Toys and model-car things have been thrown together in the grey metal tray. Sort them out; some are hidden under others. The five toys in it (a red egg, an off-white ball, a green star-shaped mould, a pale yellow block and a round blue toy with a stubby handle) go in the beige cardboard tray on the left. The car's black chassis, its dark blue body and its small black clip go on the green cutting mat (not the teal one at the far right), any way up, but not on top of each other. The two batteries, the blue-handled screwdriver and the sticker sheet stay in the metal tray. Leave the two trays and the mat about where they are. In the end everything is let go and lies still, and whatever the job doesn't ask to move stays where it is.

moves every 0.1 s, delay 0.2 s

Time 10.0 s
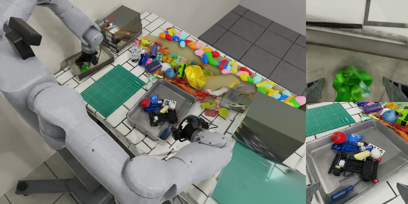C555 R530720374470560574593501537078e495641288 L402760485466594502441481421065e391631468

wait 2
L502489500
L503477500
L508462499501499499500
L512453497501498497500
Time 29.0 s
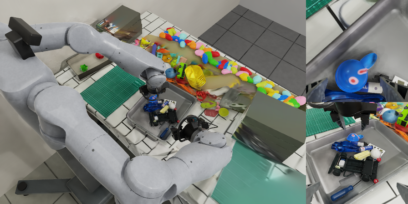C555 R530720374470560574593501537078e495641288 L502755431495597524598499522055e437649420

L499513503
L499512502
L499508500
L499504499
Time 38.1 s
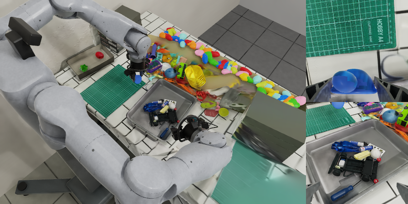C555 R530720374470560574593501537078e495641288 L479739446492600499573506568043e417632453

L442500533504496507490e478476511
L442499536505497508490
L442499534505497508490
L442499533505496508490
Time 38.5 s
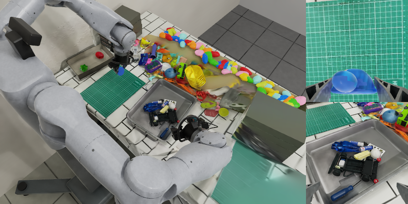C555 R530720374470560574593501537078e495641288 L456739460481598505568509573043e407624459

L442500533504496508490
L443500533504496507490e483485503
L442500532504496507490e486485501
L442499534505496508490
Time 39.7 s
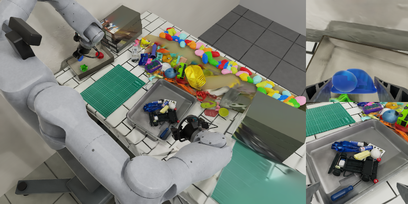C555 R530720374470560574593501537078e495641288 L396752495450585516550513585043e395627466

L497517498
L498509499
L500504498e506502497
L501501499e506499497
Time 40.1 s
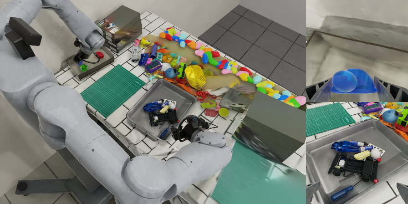C555 R530720374470560574593501537078e495641288 L394760495448584517549513586043e397634466

hold
hold
hold
hold
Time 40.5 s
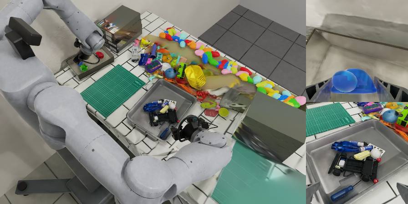C555 R530720374470560574593501537078e495641288 L394760495448584517550513586043e398635466

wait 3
L500500500500500500530
L500500500500500500530
L500500500500500500525
L500500500500500500506
hold
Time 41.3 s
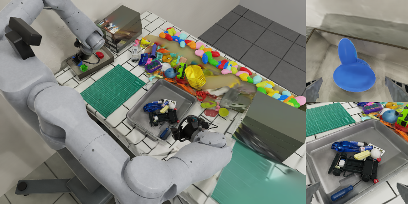C555 R530720374470560574593501537078e495641288 L394760495448584517550513586069e398635466

hold
hold
L503487499
L506475498499499499500
L515459494498492495500
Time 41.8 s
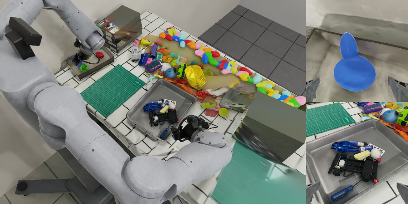C555 R530720374470560574593501537078e495641288 L394759495448584517550514586072e398633466

L521450490498486491500
L538463479498484489500
L551480467497484489500e505482492
L557492460496485489500e515492491
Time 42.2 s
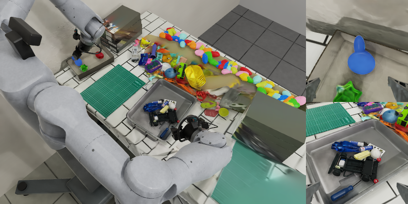C555 R530720374470560574593501537078e495641288 L401744491453588508538512592072e394621465

L557495462498486490500
L556497461497486490500
L556499458496486490500e517501492
L556499459497486490500e522498488
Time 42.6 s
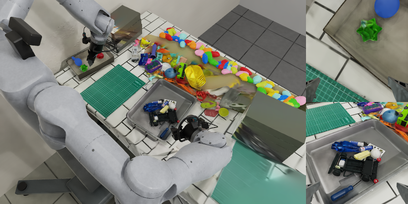C555 R530720374470560574593501537078e495641288 L424740475467594494517512598072e398618463

L556498461498487490500
L556497460497487490500
L555498458496486490500e524500485
L555499458497486490500e527499481
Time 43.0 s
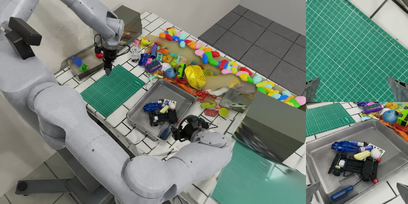C555 R530720374470560574593501537078e495641288 L448739459485598485497515599072e404618459

L554499462498487491500
L555498459497487491500
L555499458497486491500
L551503460497487491500
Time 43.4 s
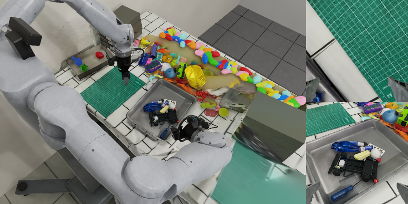C555 R530720374470560574593501537078e495641288 L471739442503598479478521595072e413619453

L547506463497488491500
L535508471498491494500
L525507478498495496500
L512504489499498498500e503511499
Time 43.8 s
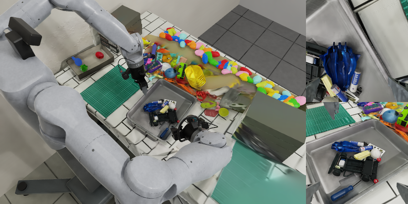C555 R530720374470560574593501537078e495641288 L492740428520595478463528588072e421624448

L503502495e499506503
hold
hold
hold
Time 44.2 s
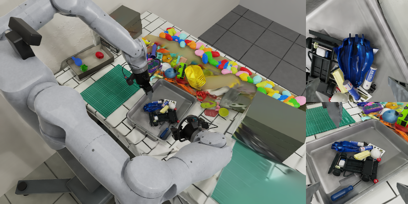C555 R530720374470560574593501537078e495641288 L496741423523595478461530587072e423628446

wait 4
L502510498500501503500
L504520495499503506500
L506529491499504509500
L507533491500505510500
L507528491500503505500
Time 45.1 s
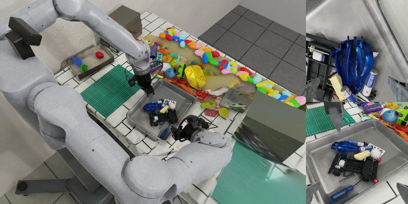C555 R530720374470560574593501537078e495641288 L497746423517596476461529588072e426633444

L504522493
L501515495
L501512495e499515498
L502510496e499515499
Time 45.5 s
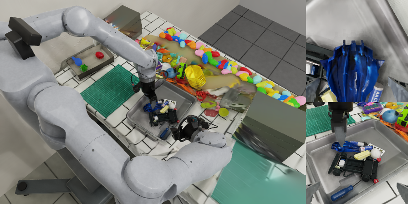C555 R530720374470560574593501537078e495641288 L499756420510596476462526589072e430645437

L501509495
L500505498
L500502498
L501500498
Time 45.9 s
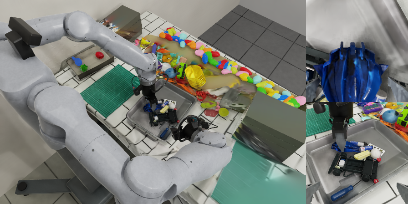C555 R530720374470560574593501537078e495641288 L500760420510596476462526589072e430650436

L501500498
L500500497
L500500498
hold
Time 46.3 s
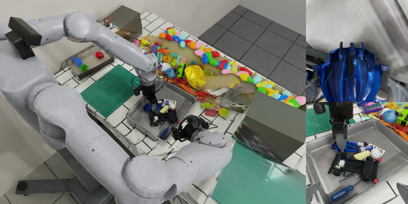C555 R530720374470560574593501537078e495641288 L500760420510596476462526589072e430650436

hold
hold
hold
L500500500500500500460
L500500500500500500460
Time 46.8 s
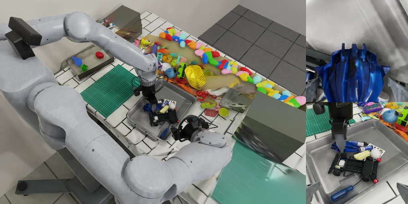C555 R530720374470560574593501537078e495641288 L500760419510596475462526589072e430650436

L500500500500500500460
L500500500500500500460
L500500500500500500460
hold
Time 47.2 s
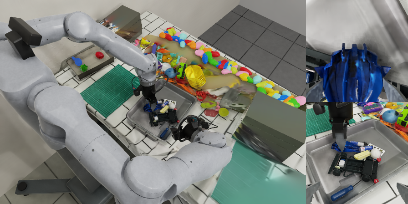C555 R530720374470560574593501537078e495641288 L500760419510596475463526589058e430650436

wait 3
L498495498499500506490
L495489495497500512490
L493482491496500512490
L488479487496500511490
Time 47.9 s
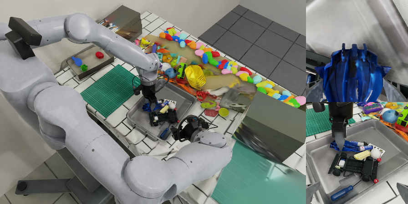C555 R530720374470560574593501537078e495641288 L498759418503596474461525588058e431650435

L482473492501499506490
L477468498505498501490
L468472521509496496490e475448542
L461478539513495494490e464453546
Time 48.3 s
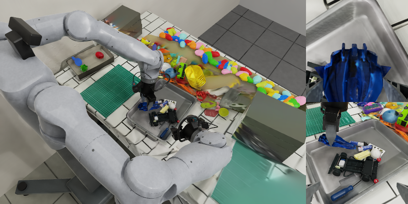C555 R530720374470560574593501537078e495641288 L492750414492596472456522587058e431644435

L459487547512494494490
L461494549510495494490
L460502553511494494490
L461507553513493493490
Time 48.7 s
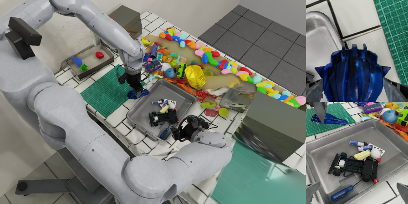C555 R530720374470560574593501537078e495641288 L478743429503599489451511587058e420627450

L470520539513493494490
L479532527512494494490
L488533511508496496490e500525505
L492528502504497499490e502524503
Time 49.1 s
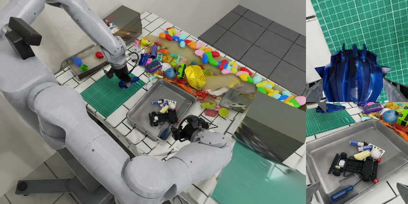C555 R530720374470560574593501537078e495641288 L467748449514599510444500583058e410624457

L498520499
L500516500
L500509500
L500503500
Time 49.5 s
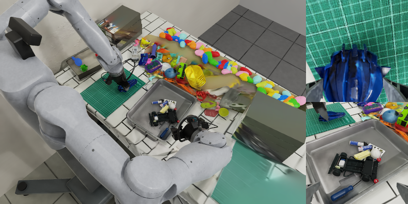C555 R530720374470560574593501537078e495641288 L464758451516597516441497581058e411632458

hold
hold
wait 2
L500500499500500500514
L500500499500500500514
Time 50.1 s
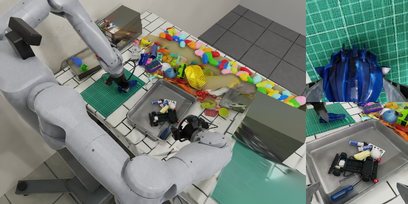C555 R530720374470560574593501537078e495641288 L464759451516597516441496580058e412633458

L500500499500500500512
hold
hold
hold
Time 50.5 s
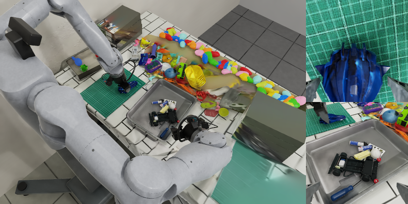C555 R530720374470560574593501537078e495641288 L464759451516597516441496580071e411633458

hold
L499489499
L498477499
L509464493499498498500
L518458486498496497500
L536470474498496497500
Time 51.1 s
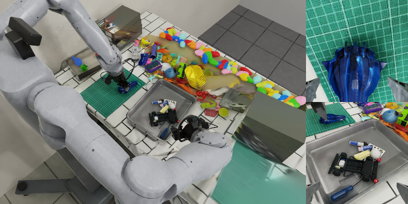C555 R530720374470560574593501537078e495641288 L464754450516598516440497580071e411630458

L548486467499496498500
L554495460498497498500
L554497459498497497500
L553498461498496497500
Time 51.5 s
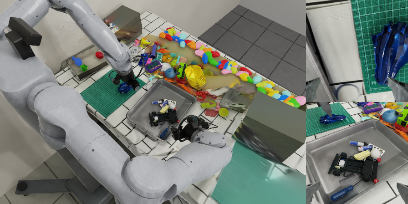C555 R530720374470560574593501537078e495641288 L479744439517597515435500576071e416627453

L553499460498496498500e528528468
L548506463498497498500e524533467
L543512465498497498500
L530513475499497499500
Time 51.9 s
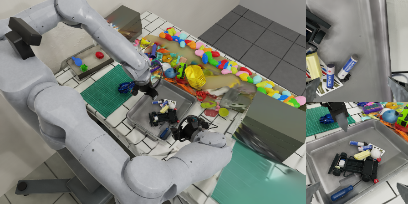C555 R530720374470560574593501537078e495641288 L500743424520597514431504572071e428636440

L523511480
L511507491
L503503497e499509500
L500501502e497505505
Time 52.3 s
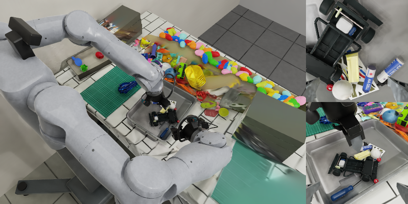C555 R530720374470560574593501537078e495641288 L512748414521597513429506570071e435646429

hold
L500500503
L500500503
L500499503
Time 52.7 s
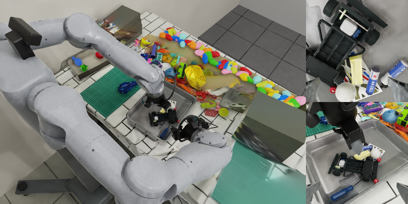C555 R530720374470560574593501537078e495641288 L512748413521597513429506570071e435648428

hold
hold
hold
hold
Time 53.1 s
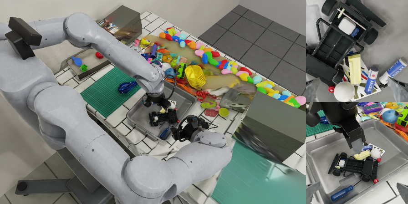C555 R530720374470560574593501537078e495641288 L512748414521597513429506570071e434648428

L501505500500499500460
L502509501500499500460
L502512500500499501468
L502513499501499501488
L502513499e500519491
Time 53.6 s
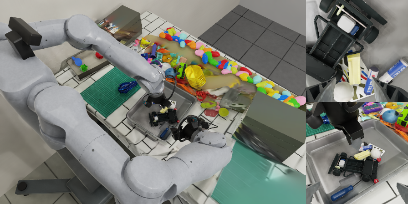C555 R530720374470560574593501537078e495641288 L513750415520597513428506569033e435650427

L501513499501500502500e499520491
L500514497
L502514498
L502515499
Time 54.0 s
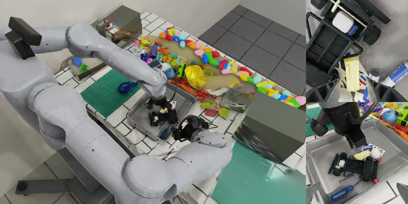C555 R530720374470560574593501537078e495641288 L514755416519597515427503568026e435656424

L502515500
L502513499
L502512499
L501507499
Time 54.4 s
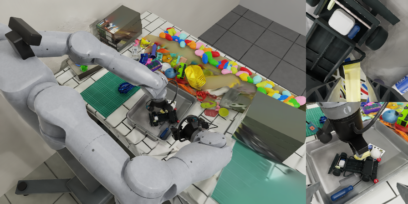C555 R530720374470560574593501537078e495641288 L515760416518597515427503568026e435661419

L500503498
L500500498
L500500497
L500500498
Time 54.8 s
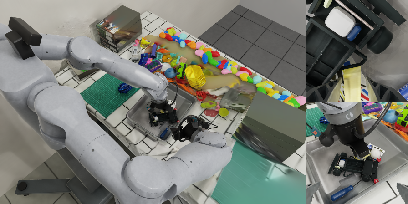C555 R530720374470560574593501537078e495641288 L515763417518597515427503568026e435664416

hold
hold
L500500499500499500474
L500500499500499500474
L500500499500500500485
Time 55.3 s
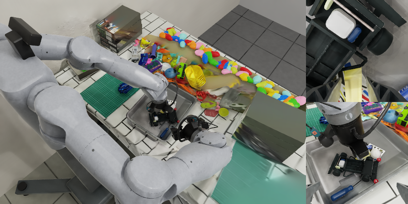C555 R530720374470560574593501537078e495641288 L515763416518597515427503568021e435663416

L500500500500500500485
L500500500500500500485
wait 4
L500488500
L500476500
L498459505499498503490
L495448507498496506490
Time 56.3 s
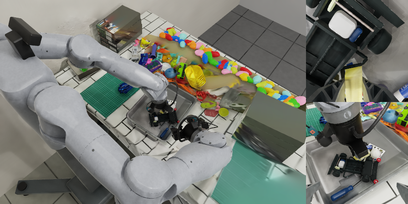C555 R530720374470560574593501537078e495641288 L515760415518597515427503568016e435661418

L482452521498496508490
L466461533498495509490e483477548
L454479544498494508490e473486555
L451492543496495507490
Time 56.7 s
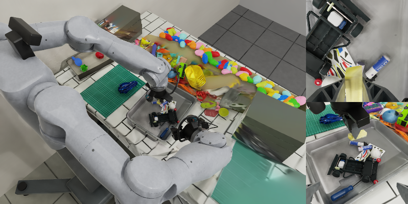C555 R530720374470560574593501537078e495641288 L508742420507599513423497564016e433650429

L446499545497496508490
L447499546498495508490
L446499546498495508490
L446499546498495508490
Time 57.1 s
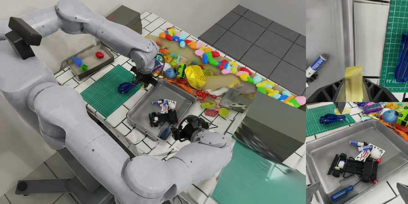C555 R530720374470560574593501537078e495641288 L488739437495599509420490559016e421645449

L446499547498495508490
L446500546498495508490e467485522
L445499546498495508490e469484519
L445498547499495508490
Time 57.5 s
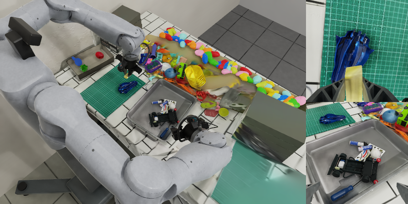C555 R530720374470560574593501537078e495641288 L466739455483598505418483554016e408642461

L445499546499494508490
L446500545498495508490
L446499545498495508490
L445499546498494508490e479492507
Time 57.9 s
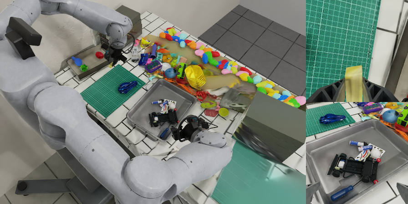C555 R530720374470560574593501537078e495641288 L444739473471596501417474550016e396638467

L445504544498494508490e485496504
L446508545499494509490
L456525531498494509490
L465541520498494509490
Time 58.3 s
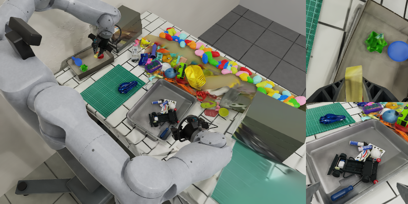C555 R530720374470560574593501537078e495641288 L422739491460592495418466546016e388638469

L480540506498496507490
L490532499499497504490
L496523498
L496517499e510510495
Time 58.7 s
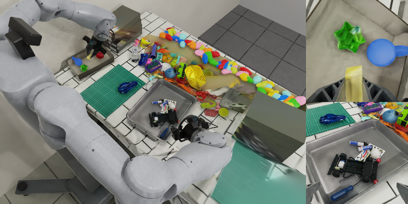C555 R530720374470560574593501537078e495641288 L410753498451587490418459540016e391649468

L498509499e508503497
L498502501
hold
hold
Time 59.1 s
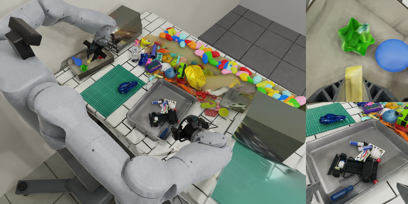C555 R530720374470560574593501537078e495641288 L409759497451586489418458540016e394653466

hold
hold
L501500500500501500540
L501500500500501500540
L500500500500500500540
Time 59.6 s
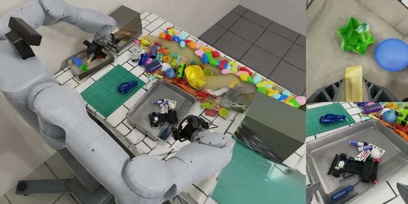C555 R530720374470560574593501537078e495641288 L409758498451586490418458540020e394653466

L500500500500500500524
L500500500500500500510
hold
hold
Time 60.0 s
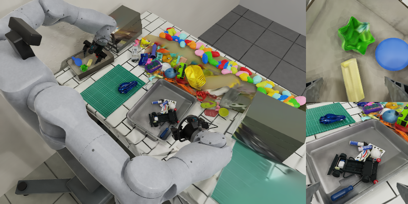C555 R530720374470560574593501537078e495641288 L409758498451586490419458540066e394652466

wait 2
L502488500
L505477501
L512463500500505496500
L518456496500510492500
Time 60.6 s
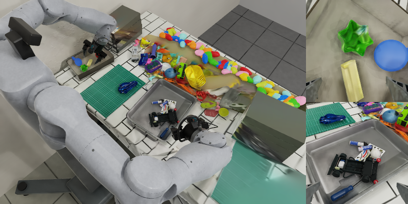C555 R530720374470560574593501537078e495641288 L410756497450586490419458541068e393650467

L533466480499512489500
L544481465499513489500
L548493455499513490500
L548498454499513491500
